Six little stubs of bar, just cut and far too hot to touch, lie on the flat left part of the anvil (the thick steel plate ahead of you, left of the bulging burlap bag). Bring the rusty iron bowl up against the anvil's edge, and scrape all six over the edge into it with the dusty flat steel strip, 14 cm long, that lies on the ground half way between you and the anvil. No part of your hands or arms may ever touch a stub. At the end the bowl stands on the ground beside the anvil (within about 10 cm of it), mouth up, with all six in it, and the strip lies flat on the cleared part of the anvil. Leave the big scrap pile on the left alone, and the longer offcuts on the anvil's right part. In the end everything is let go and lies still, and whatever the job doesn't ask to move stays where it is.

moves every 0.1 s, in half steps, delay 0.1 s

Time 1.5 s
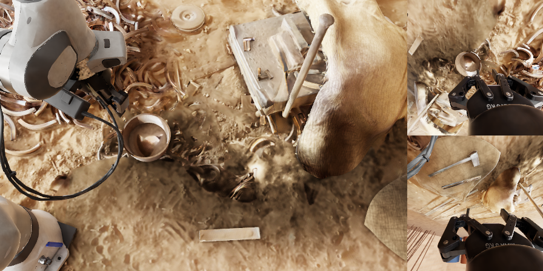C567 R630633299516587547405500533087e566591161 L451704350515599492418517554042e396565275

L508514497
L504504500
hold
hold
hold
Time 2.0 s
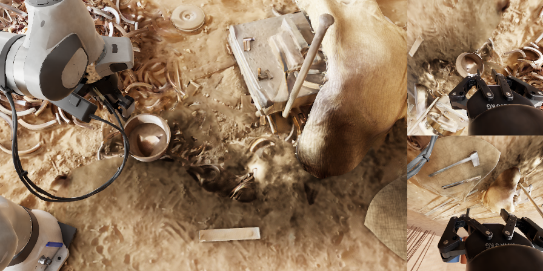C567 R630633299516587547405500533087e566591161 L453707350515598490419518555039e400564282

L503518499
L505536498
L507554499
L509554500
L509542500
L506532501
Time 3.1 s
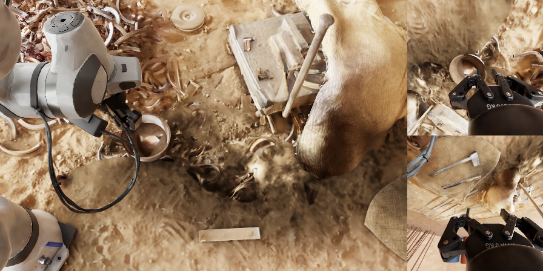C567 R630633299516587547405500533087e566591161 L455722349515598489418519555039e414566295

L502506501
L501504503502500501461
L501502503502500501461
L500502500500500500464
L500502500500500500474
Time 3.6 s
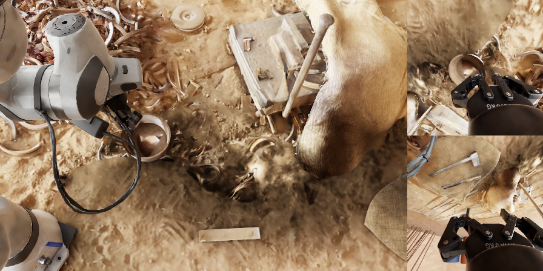C567 R630633299516587547405500533087e566591161 L456723349515598490418518555021e415566296

L500502500500500500484
L499502502500500500493
L499502502500500500495
L499502502500500500495
L499502502499500502495
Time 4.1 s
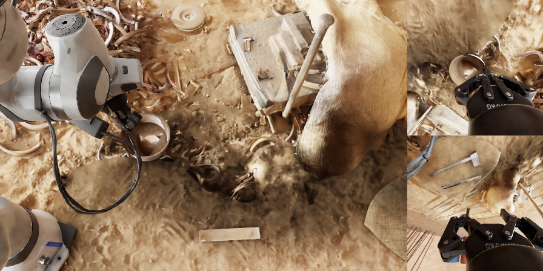C567 R630633299516587547405500533087e566591161 L456723349516598490419519555006e415566296

hold
hold
hold
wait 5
L502478505
L505456507
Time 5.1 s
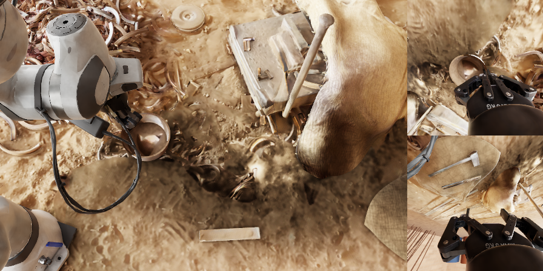C567 R630633299516587547405500533087e566591161 L456723349515598489418518555006e415566296

L534436532501486498495
L558436550499474497495
L585468572500462500495
L596492582499452502495
L600504588500450500495
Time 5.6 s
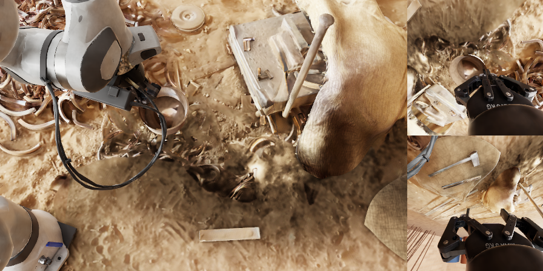C567 R630633299516587547405500533087e566591161 L468712361517598493408518534006e414566295

L603498585500450500495
L590504579501460498495
L581518571500472500495
L552528548500486500495
L538520532
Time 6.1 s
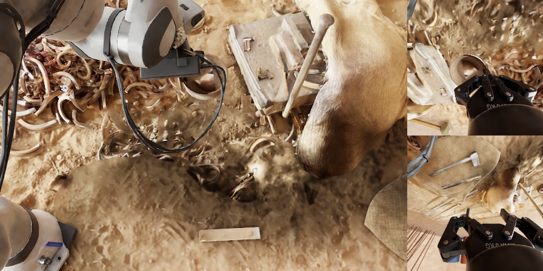C567 R630633299516587547405500533087e566591161 L491717381517599500401517499006e432574309

L517502511
L507492503
L504490502
L503490499
L503490499
L504490500
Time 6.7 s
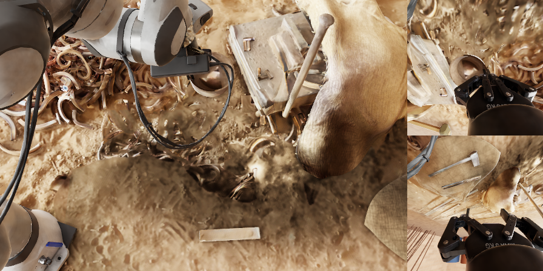C567 R630633299516587547405500533087e566591161 L494720384517599500402517498006e437577312

L503492499
hold
hold
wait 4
L511512505
L521522512
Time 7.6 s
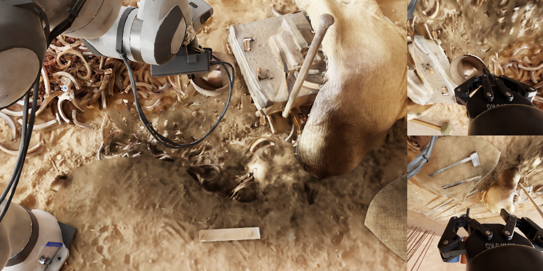C567 R630633299516587547405500533087e566591161 L494719384518598500402518498006e436577312

L524528514
L517524511
L513510506
L514504509
L515502510
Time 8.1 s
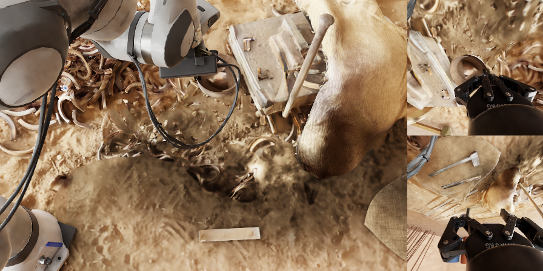C567 R630633299516587547405500533087e566591161 L498723386518598500402518499006e440580315

L513504506
L509502504
L509502504
L505502503
L505502504
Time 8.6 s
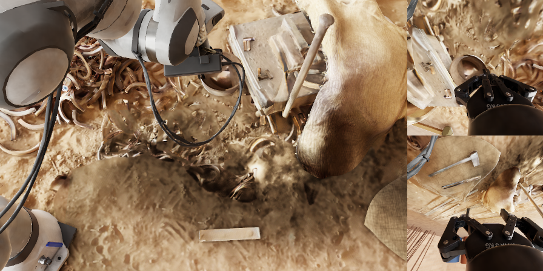C567 R630633299516587547405500533087e566591161 L501723387518598500402518499006e441581316

L503502504
L503502504
L503502504
L503502504
L503502504
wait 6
L502502501500500500530
L500502500500500500530
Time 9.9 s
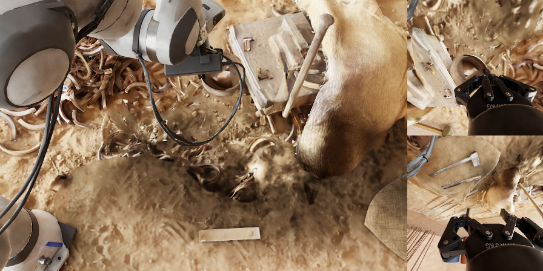C567 R630633299516587547405500533087e566591161 L501723387518598500402518499006e441581316

L500502500500500500528
L493506492498500499518
L493504492498500499509
L492504494
L497500496
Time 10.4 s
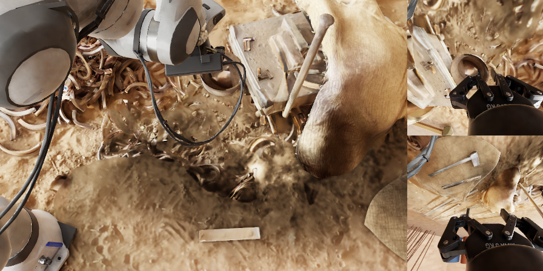C567 R630633299516587547405500533087e566591161 L501723387518598500402518498035e442581316

hold
hold
hold
hold
hold
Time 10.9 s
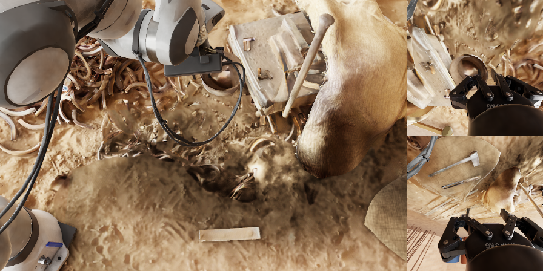C567 R630633299516587547405500533087e566591161 L501723387519598500402519498035e441580315

L496480500
L491460500
L487428485501504503500
L486412469501508503500
L501440425502526505500
L508478395501544507500
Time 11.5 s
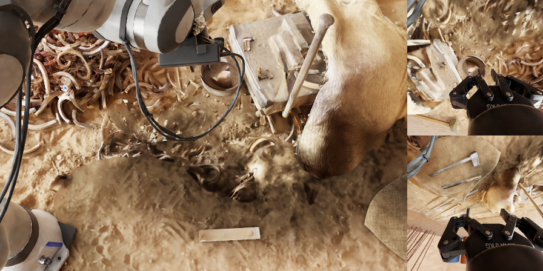C567 R630633299516587547405500533087e566591161 L500708382518598499402518506035e433574308

L520504381503548508500
L522500386505548504500
L519496387503548504500
L522500386502546505500
L528504387504546506500
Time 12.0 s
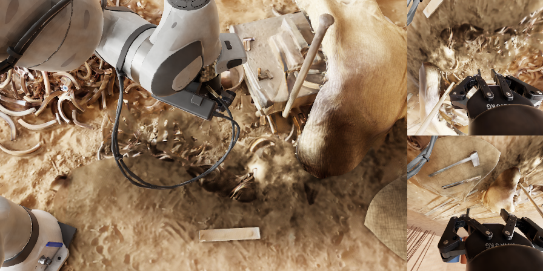C567 R630633299516587547405500533087e566591161 L505707350511599494414512550035e427568297

L532506389504548506500
L533510390505548504500
L536512393505546503500
L542514394505546503505
L546518396505548503505
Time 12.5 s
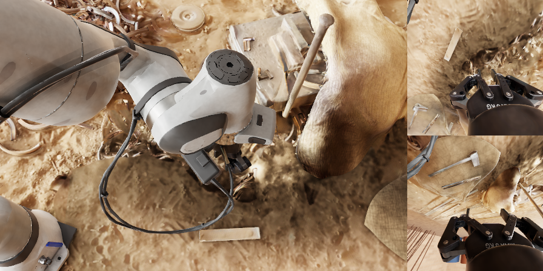C567 R630633299516587547405500533087e566591161 L514709320504600495445507583035e428568290

L553522399505546503506
L554524397505546503500
L548522410505542503500
L543518421505536503500
L529512450504524502500
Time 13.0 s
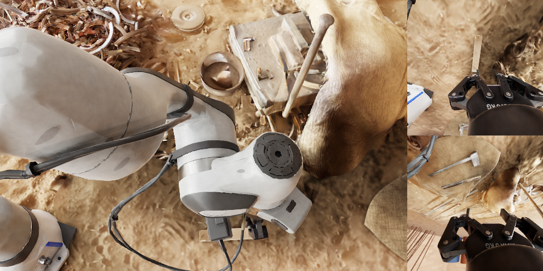C567 R630633299516587547405500533087e566591161 L526714292500600498486502599042e437571287

L521508466502516501500
L509504491502508501500
L505502498
hold
hold
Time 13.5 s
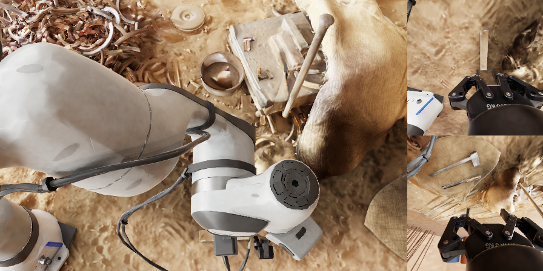C567 R630633299516587547405500533087e566591161 L529715286499600500496500600042e441572287

hold
hold
hold
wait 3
L500522500500498500500
L502542501500496500500
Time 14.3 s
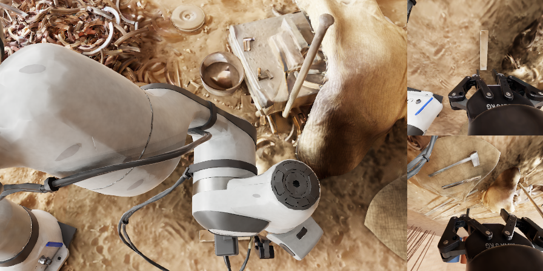C567 R630633299516587547405500533087e566591161 L529716286499600500496500600042e442573287

L504552500
L506544501
L504528502
L502522501
L502516501
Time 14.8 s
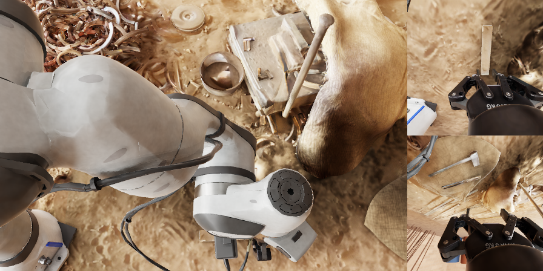C567 R630633299516587547405500533087e566591161 L530726286499600500494500600042e449577289

L503512499
L503508499
L500506500
L500502500499498497460
L500500500499498497460
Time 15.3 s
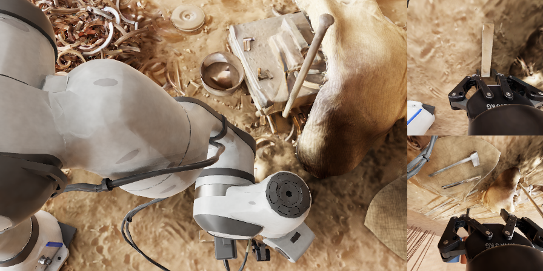C567 R630633299516587547405500533087e566591161 L530729286499600500494500600040e451579289

L498500499500500500461
L498498499500500500471
L498500499500500500477
L500500500500500500477
L500500500500500500477
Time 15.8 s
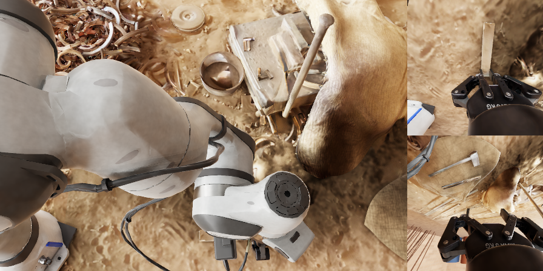C567 R630633299516587547405500533087e566591161 L530729286500600500494500600023e450578289

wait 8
L497482507500492500490
L496462513502484501490
L485428531506472501490
L478408541508460502490
L469426545508442506490
L467454546508426511490
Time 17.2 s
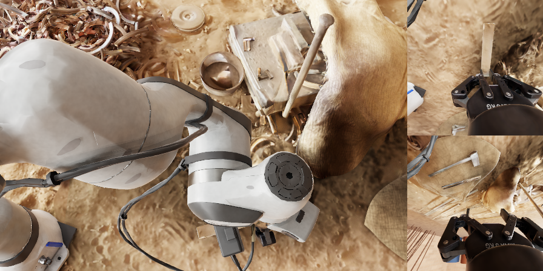C567 R630633299516587547405500533087e566591161 L526712295497600504460495591023e440572287

L468482547507420512490
L468484549509420513490
L464482551508420515490
L465482550506418514490
L467484555506418514490
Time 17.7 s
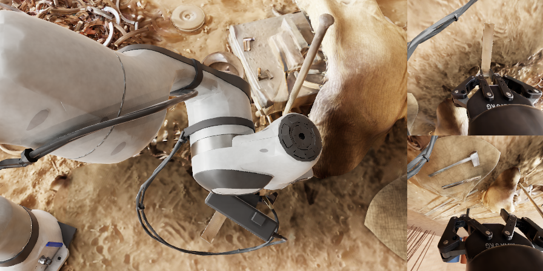C567 R630633299516587547405500533087e566591161 L517708307482598504411482542023e436570288

L467488555506418514490
L473488556506418514490
L477490558506418514490
L478488563498420513490
L480488564489420510490
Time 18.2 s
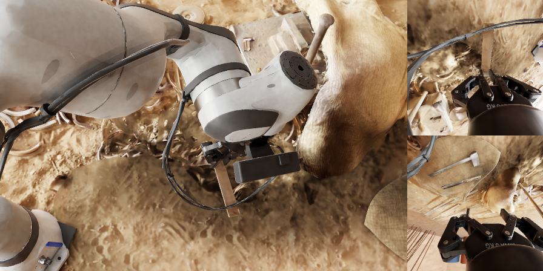C567 R630633299516587547405500533087e566591161 L508705322472595490411470465023e437571293

L482488569485418508490
L486490571485418508490
L490490571488418507490
L491490573488418507490
L496490572486420506490
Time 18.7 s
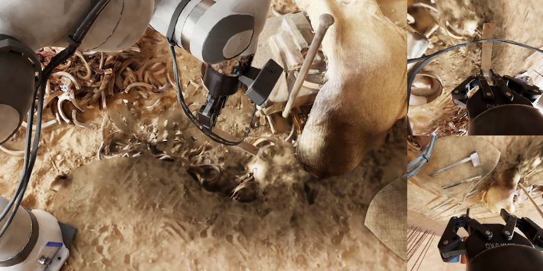C567 R630633299516587547405500533087e566591161 L503702342485591461465458416023e438574303

L503492568485420508490
L522498569488432507490
L539500570489444504490
L573506560495472502490
L593510552
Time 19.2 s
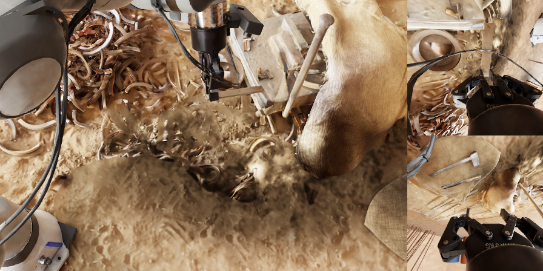C567 R630633299516587547405500533087e566591161 L508702361510586449522449417023e441579313

L584508532
L554506522
L515498510
L505496503
hold
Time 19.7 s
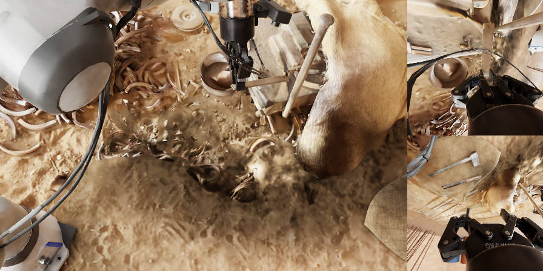C567 R630633299516587547405500533087e566591161 L522704367510586449523448417023e450589319

hold
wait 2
L500514500
L498530499
L499540497
L501534498
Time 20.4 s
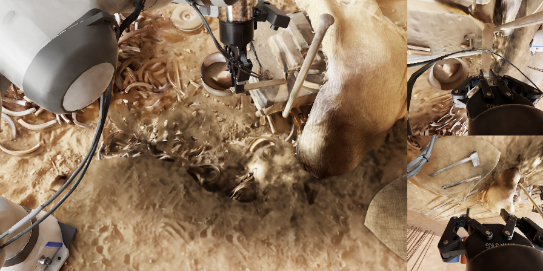C567 R630633299516587547405500533087e566591161 L521707367509585449523448418023e451590320

L498516514500498500490
L492504530
L488502539500496500490
L489502537
L492504536500498500490
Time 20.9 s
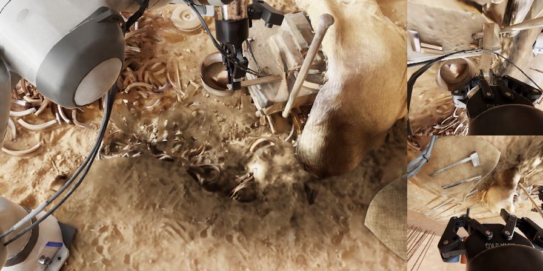C567 R630633299516587547405500533087e566591161 L520711372511585449525448418023e452593323

L491502538500496500490
L489502537
L490500531500498500490
L497502516
L500502504
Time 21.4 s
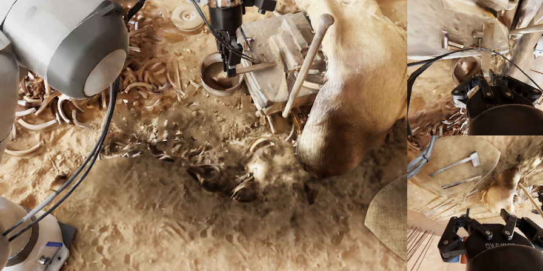C567 R630633299516587547405500533087e566591161 L518711381513585450527448419023e451596327

hold
hold
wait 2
L503488490
L505476480
L497464496513500506490
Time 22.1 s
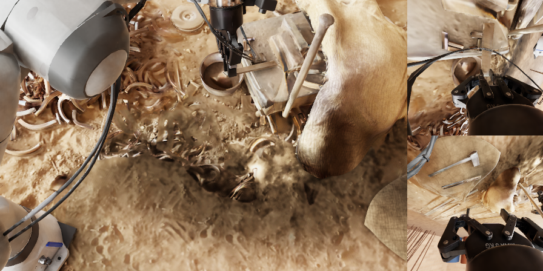C567 R630633299516587547405500533087e566591161 L519709379512585449527448419023e451594325

L486460520528498511490
L471478559546496516490
L458500582555494520490
L452516599558494522490
L456512594557494521490
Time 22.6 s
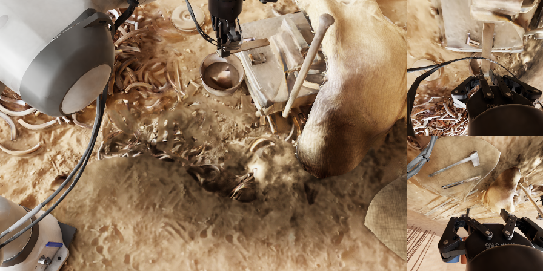C567 R630633299516587547405500533087e566591161 L512705394501599483534484407023e450588317

L468518571541496516490
L476532546528498511490
L488544525513498504490
L497542510
L508520488
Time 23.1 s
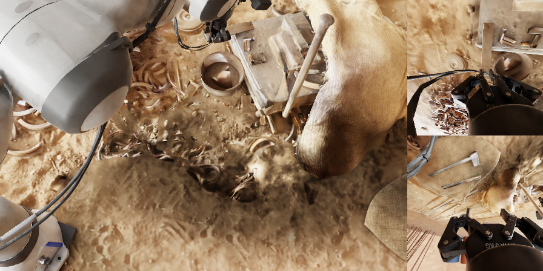C567 R630633299516587547405500533087e566591161 L505712408490599511537514408023e455589314

L515504478
L520496468
L518498467e510496474
L516498472e513498473
L517498468
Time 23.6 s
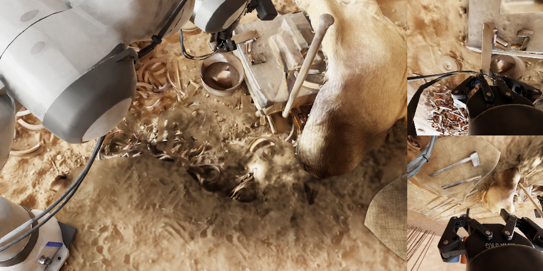C567 R630633299516587547405500533087e566591161 L509713402491599511537514408023e456589311

L516500472
L511498477
L504498487
L501498494
hold
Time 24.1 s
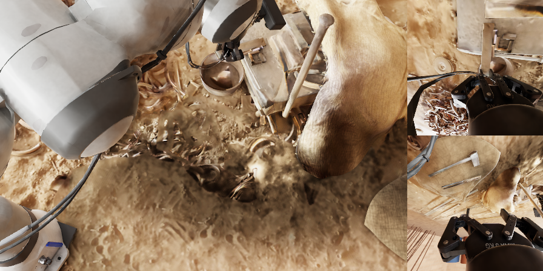C567 R630633299516587547405500533087e566591161 L513713397491599511537514408023e458589307

hold
hold
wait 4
L495498515502510501490
L492496530506520501490
L491494551511538501490
